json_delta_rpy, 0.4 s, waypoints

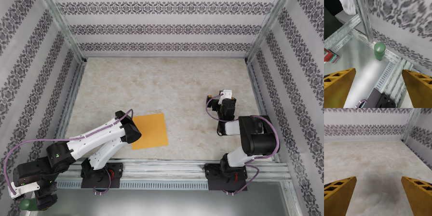R 380 -311 80, 92 -10 -37, -10 -99 1, 93. L -111 471 188, -38 58 -72, 83 55 0, 93. Camera -156 0 931, 48 1 -88, 1 -100 -1

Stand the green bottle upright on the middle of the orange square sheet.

{"right": {"position": {"x": 0.0, "y": 0.0, "z": 0.1}}, "left": {"position": {"x": -42.1, "y": 70.2, "z": -70.2}, "rotation": {"roll": 0.2, "pitch": 0.1, "yaw": 0.2}}}
